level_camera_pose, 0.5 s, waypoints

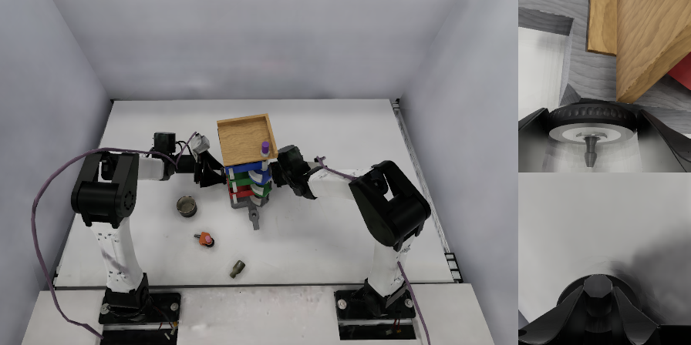R 54 816 524, -14 70 70, 15 71 -68, 16. L -112 808 499, 96 24 16, 21 -22 -95, 56. Camera 852, 1 85 53, 100 -1 0
R514704381486570570515571432016 L472702375596524516521478405056

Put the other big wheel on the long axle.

R513704381486569571514573433000 L471702375596524516521478405073
